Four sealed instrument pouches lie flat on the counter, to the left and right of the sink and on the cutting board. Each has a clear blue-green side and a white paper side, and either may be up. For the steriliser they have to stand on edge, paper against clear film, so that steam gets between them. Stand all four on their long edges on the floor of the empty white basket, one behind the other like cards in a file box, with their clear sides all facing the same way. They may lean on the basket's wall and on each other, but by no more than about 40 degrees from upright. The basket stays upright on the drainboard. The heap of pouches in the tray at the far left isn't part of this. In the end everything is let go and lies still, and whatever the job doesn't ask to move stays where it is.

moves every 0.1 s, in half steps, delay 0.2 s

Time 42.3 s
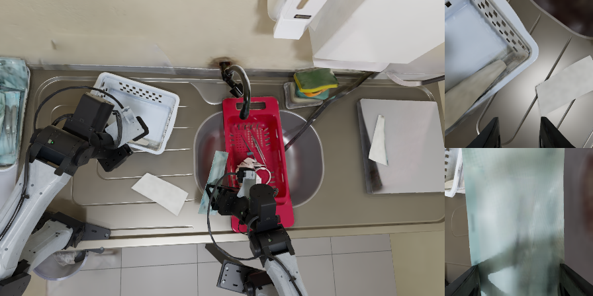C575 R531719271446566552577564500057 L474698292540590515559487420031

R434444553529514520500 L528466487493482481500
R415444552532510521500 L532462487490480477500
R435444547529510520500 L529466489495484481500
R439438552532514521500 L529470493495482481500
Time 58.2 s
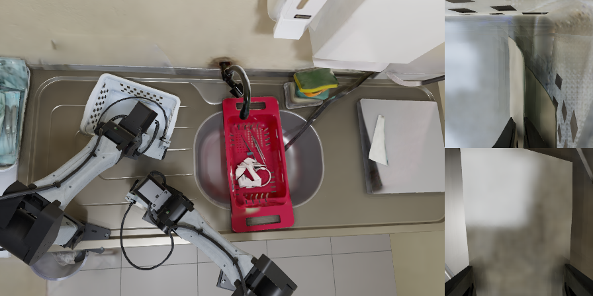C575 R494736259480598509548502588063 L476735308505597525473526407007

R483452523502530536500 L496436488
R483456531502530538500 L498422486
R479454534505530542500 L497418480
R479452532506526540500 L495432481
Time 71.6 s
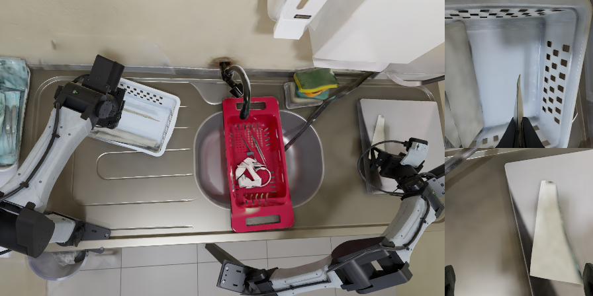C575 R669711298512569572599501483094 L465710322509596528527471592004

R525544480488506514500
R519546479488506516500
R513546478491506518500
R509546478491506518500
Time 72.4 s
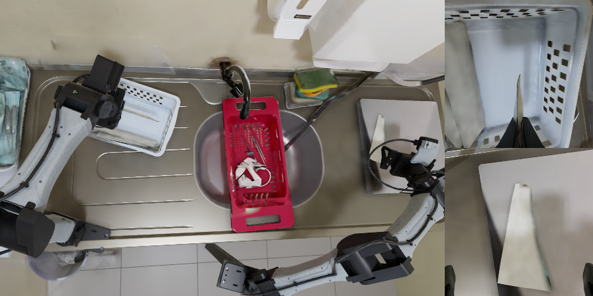C575 R679711299517569570598495481094 L465710322509596528528471592004

R496546476491506520500
R490546477491506520500
R490546477491504520500
R488546478491504520500
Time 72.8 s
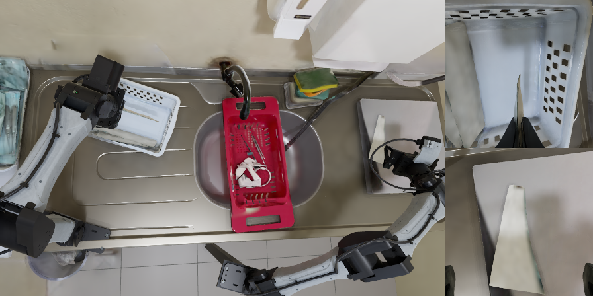C575 R681711299518569570598494481094 L465710322509596528528471592004

R489544480491504520500
R491540481493504517500
R492530487496504513500
R493514493499502508500
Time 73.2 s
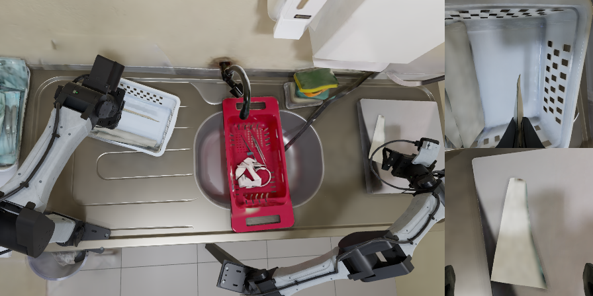C575 R681714297516571568598497481094 L465710322509596528528471592004

R494504499
R494502501
R496500501
R496500503
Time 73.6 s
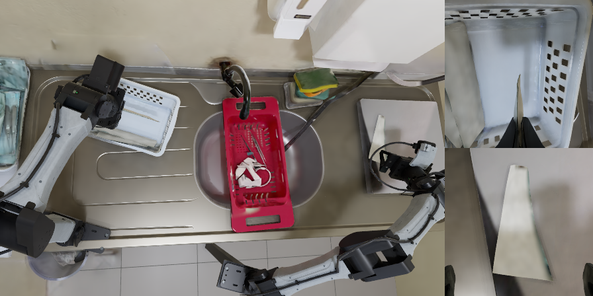C575 R680717296514573567598500479094 L465710322509596528528471592004

R496496503
R498494502
R498494502
R503490504
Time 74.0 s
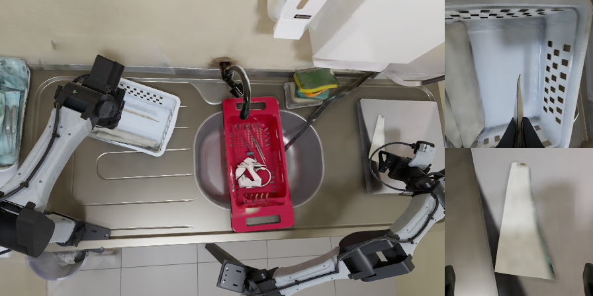C575 R680718296513574566598502479094 L465710322509596528528471592004

R502490502
R502490502
R502490502
R502492502
R502492502
R502492502
R502492502
R502492502
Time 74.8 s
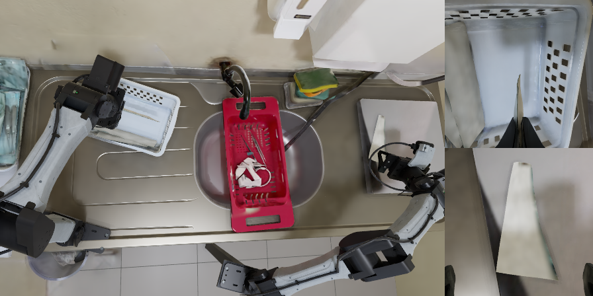C575 R680718296513573567598502479094 L465710322509596528528471592004

R502492502
R505510507500500498494 L496528490
R510528513500498498494 L495556481
R515546518500498500490 L491582469
R515552518498498500493 L494562473
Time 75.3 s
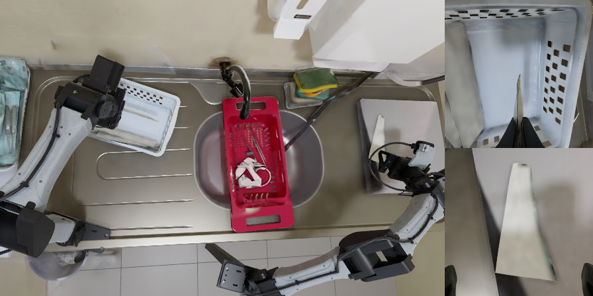C575 R680718296513573567598501479090 L465712322508596527528471592004

R513564520 L496544485510498496497
R509566519 L499532494515498494497
R509558519 L498536490511498494497
R507552521 L498534490510498496497
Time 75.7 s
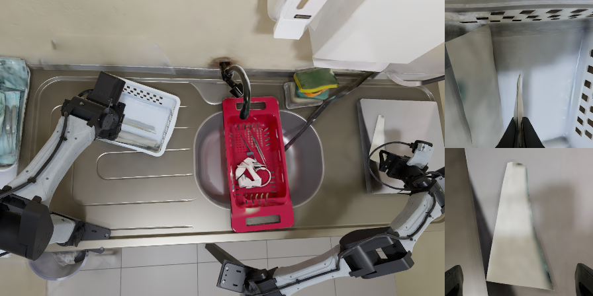C575 R682722298514573567598501479082 L463725317507597524528475593004

R505548521 L501526494508498497497
R503544520 L501520494508498497497
R501542518 L501514494508498497497
R500536514 L501508494506498497497
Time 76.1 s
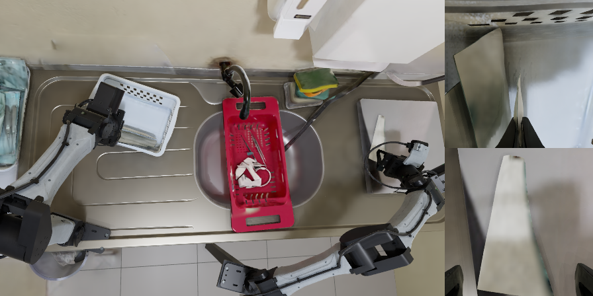C575 R683726299513572568598501480082 L462732315508597525528474593004

R500538514 L499502492506498497497
R500544514 L498502488
R501548516 L497502482
R501552516 L497504478
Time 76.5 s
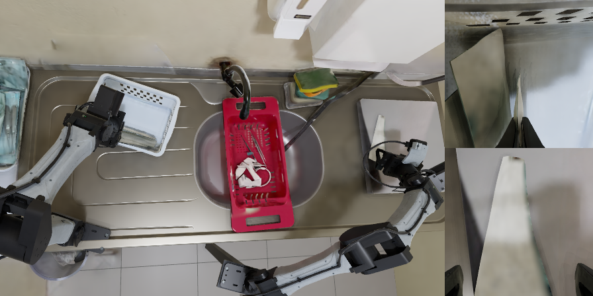C575 R684727300514572568598500480082 L462733315508596527527472592004

R500546514 L497502480
R500538512 L497502482
R500530510 L497502484
R500528510 L497502484
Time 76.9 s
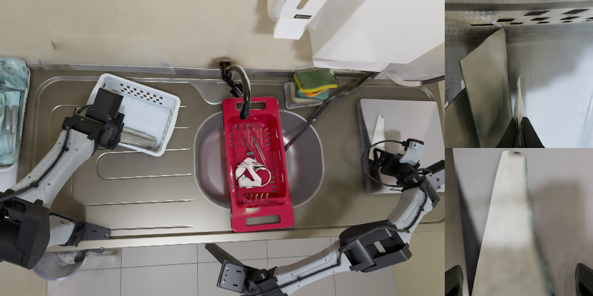C575 R684730301513572568598501480082 L462733314509596528527470592004

R500528510 L497502484
R499528506 L498502488
R498522502 L499502492
R502510498 L499502496
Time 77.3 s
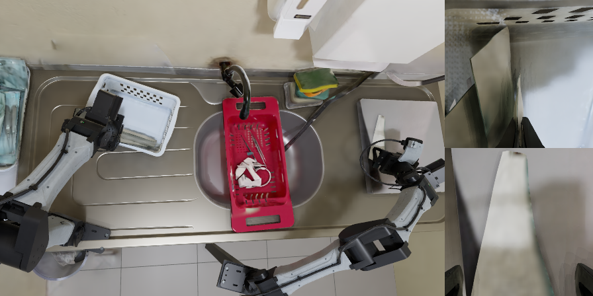C575 R684733303513572568598501481082 L462733313509595529527470592004

R504500497 L497502496
R502498498 L497502496
L497502496
L499502496
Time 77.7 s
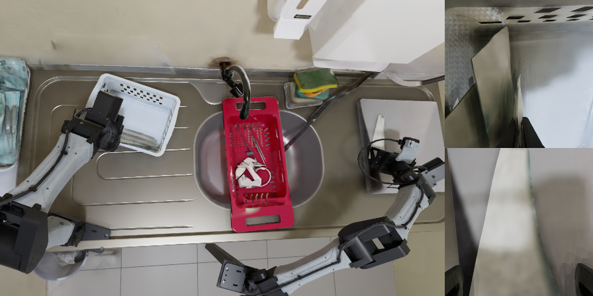C575 R684734303513573567598501480082 L462733313509595529526470592004

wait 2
R497506496500498502500
R495512497
R493518497502498502500
R491520497
R493522495
R496514499
R498510500
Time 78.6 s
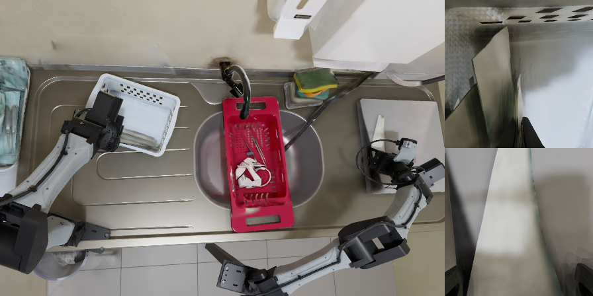C575 R683736302512574566598501480082 L462734313509595529526470592004

R496516501
R495522497
R493524497
R491530495
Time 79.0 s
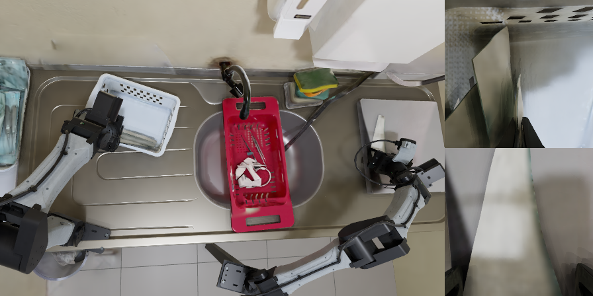C575 R684737303514573567598500480082 L462734313509595529526470592004

R500500500500500500500
R500500500
hold
hold
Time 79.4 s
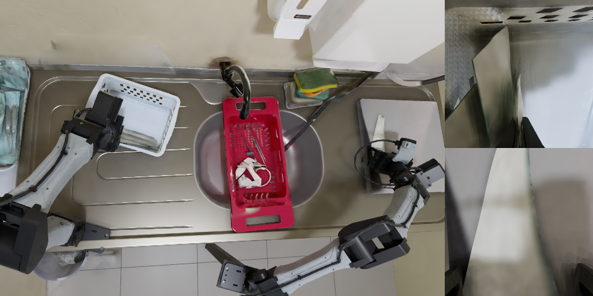C575 R684737303514571569598500480082 L462734313509595529526470592004

R500502498500500500472
R498502498500500500472
R498502498500500500486
R498502498500500502492
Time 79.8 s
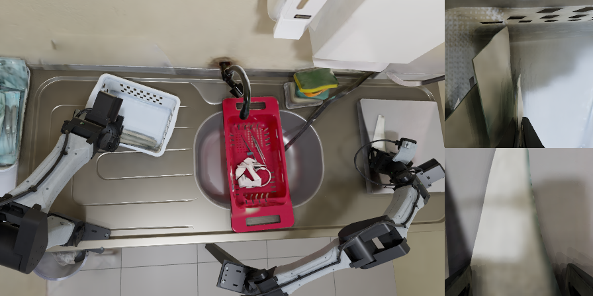C575 R684737303514571569598499480065 L462734313509595529526470592004

R498502498500500502493
R498502498500500502493
hold
R498502498500500502504
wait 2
R484476490 L500500500500500500514
R471450482 L500500500500500500505
R459426472
R466422477 L501498508
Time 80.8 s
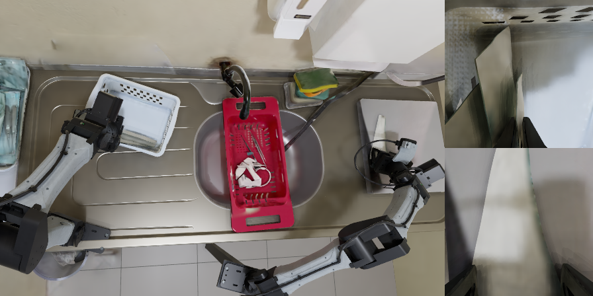C575 R684737303514571568598500480061 L462734312509596528526471592009

R454418481506500501500 L502496512
R441424483510502500500 L502496512
R422432480513504504500 L502496512
R444430495516502499500 L502496512
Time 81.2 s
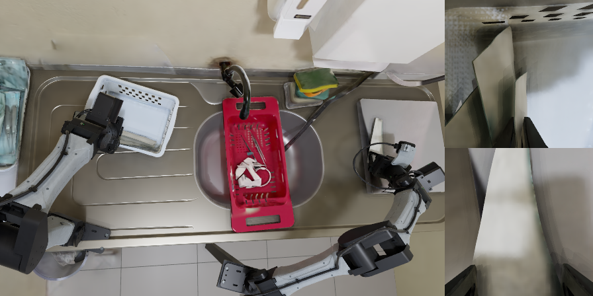C575 R676733298511574566598504479061 L461734311508596527526472592007

R448428506520502497500 L501478504
R442432507522502497500 L499460496
R423442498520504501500 L498444490
R440440505520502497500 L499444492
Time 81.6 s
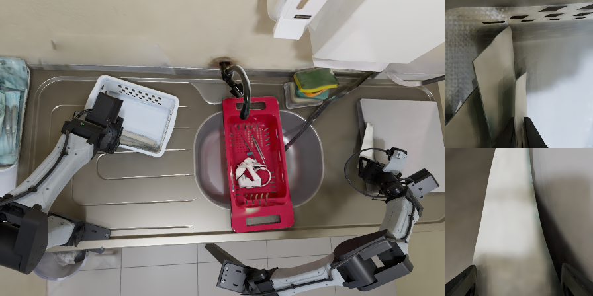C575 R665731293509574567596511476061 L461734311508596527526472592007

R445434509522502497500 L498440490
R444436507524502496500 L496442486
R427442497522504500500 L495436483
R442444503520502499500 L498444486
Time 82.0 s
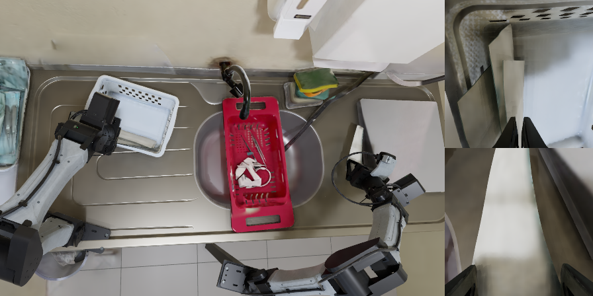C575 R653729290507572569595517474061 L461727309509596528526471592007

R442442507522502499500 L504448489502508500500
R440444505522504499500 L511454490502518500500
R424450496521504503500 L515450492506526499500
R441448501520502501500 L515454494506524499500
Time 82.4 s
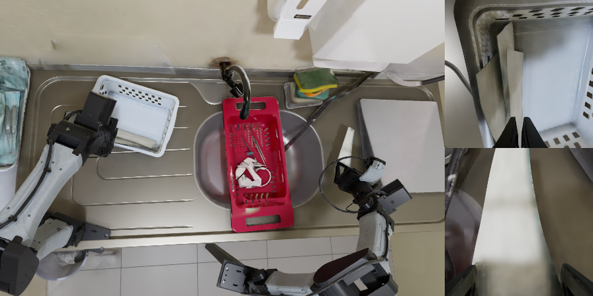C575 R641727287506569572593522472061 L460720307509595528527470591007

R446446503520504499500 L519460493508528499500
R441450501520504501500 L521466493508532499500
R422456496521504503500 L523468492508536497500
R441456499518504501500 L520470497508530497500
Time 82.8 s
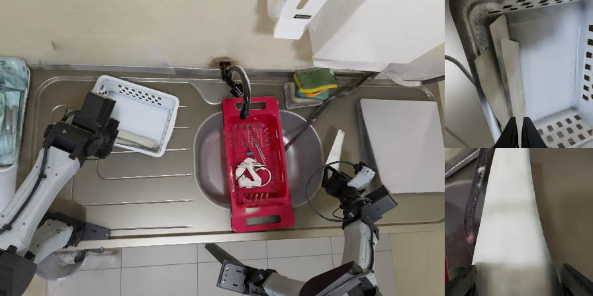C575 R629725284504566575591528470061 L462716305512595529537469587007

R443454501520504501500 L522470499510530496500
R443454499520506501500 L524468498512532496500
R428458493519506503500 L526466496512536496500
R445460497516506501500 L522468499511530494500
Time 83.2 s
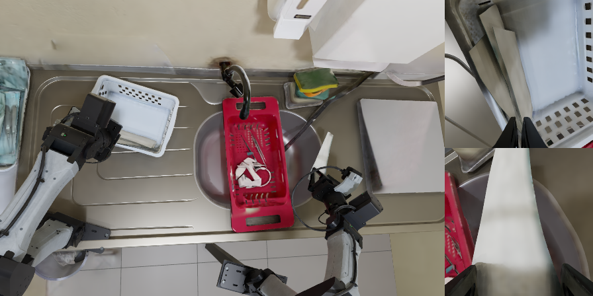C575 R617724282502563578589535470061 L464714303516595528549468581007

R449460498518508501500 L522470499509532494525
R446464494516510501500 L524468498512534496525
R431468489517510503500 L526466498512536496514
R451464496516510501500 L524466500512530496500
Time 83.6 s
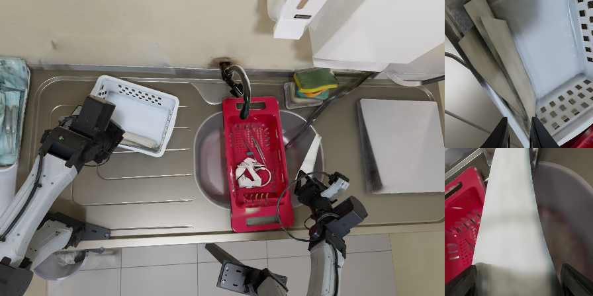C575 R605722279500559581586541470061 L465713302520594527560466573025

R455464495516512501500 L524466498511530494500
R450468494517514503500 L524466498511532494500
R433470488517512503500 L526464496513536494500
R452468493516512501500 L524464498513532494500
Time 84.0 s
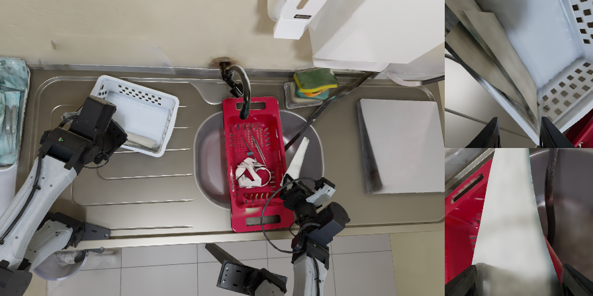C575 R591721276498556583583547470061 L468711300525593526570464562032

R458468492515516504500 L524464498513532494500
R454474489513518506500 L526464498513534494500
R437476484513516508500 L528464498513536494500
R455480487511516508500 L524466498511532494500
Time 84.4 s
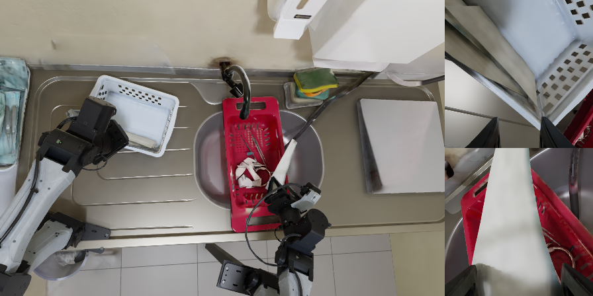C575 R579718274497551586581552472061 L470709299529592525578462550032

R461482486509520509500 L524466496511532494500
R459484486509522509500 L526464496513534494500
R443486483512522510500 L528464496513536494500
R466484487511524508500 L524466496513532494500
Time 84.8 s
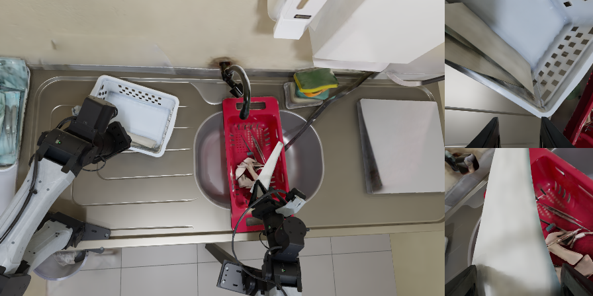C575 R566717271494548588578557474061 L472707298533592523584460538032

R472480492514528510500 L524466496511532494500
R469478497514530510500 L526466496511534494500
R449478496516526512500 L528462496513536492500
R468474503516526510500 L526468496511532492500
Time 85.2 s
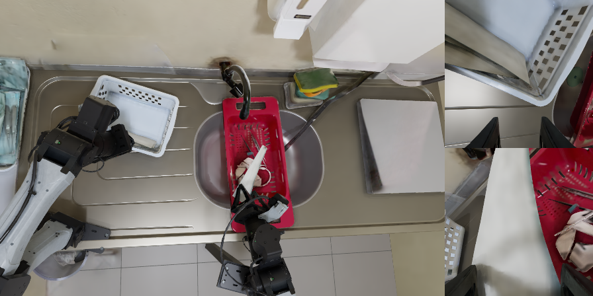C575 R555716268493545589575561475061 L473705296536591521587459526032

R474462512522532513500 L526472496509532494500
R465450520527532518500 L527470494511534494500
R439442522529528520500 L530468495511538494500
R451434526530526522500 L526474498509530494500
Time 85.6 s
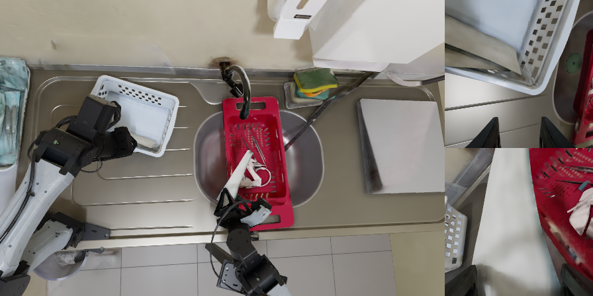C575 R544721265496547588574561471061 L476702295540590518590457510032

R450428532532526525500 L526474498509532494500
R444430531533526527500 L525476494509534494500
R428434532531524528500 L527472494509538493500
R442438528528520526500 L526474496507532493500
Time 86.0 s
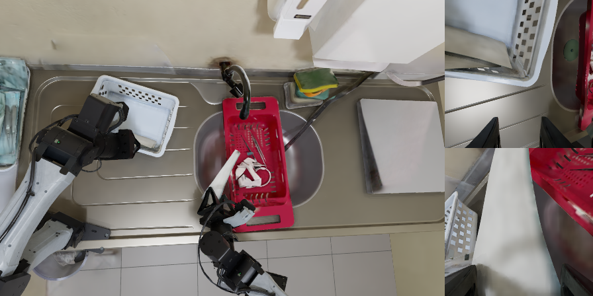C575 R533719267498542591570565471061 L478700293543589515590457496032

R446438529526520526500 L526474496507532493500
R440440530526520526500 L527474494509534494500
R422446531524520525500 L529472491509536494500
R439452524522518521500 L525474494509532493500
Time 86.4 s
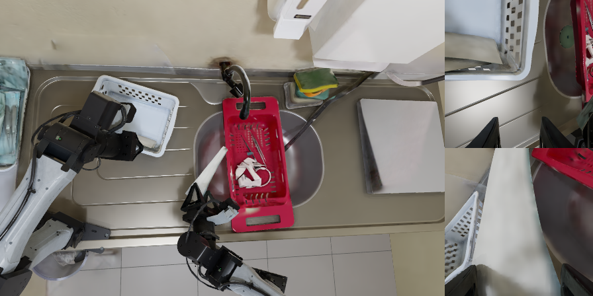C575 R523718270499538593565571472061 L479699292545589511589457484032

R443452523522518521500 L525476494509532493500
R441452524522518521500 L525478494509534493500
R425456526522518521500 L529476493509536493500
R439458522521516519500 L526478496507532493500
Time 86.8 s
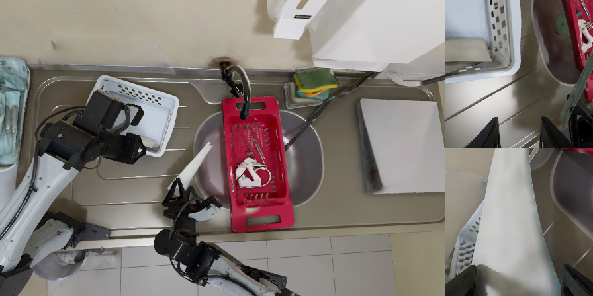C575 R511716273500533594559576473061 L482697291547588507585457471032

R446460519519516517500 L524482496507530493500
R454460517519516515500 L524486496507528493500
R452460518517514516500 L524488496507528493500
R459464513516512514500 L524486498507524493500
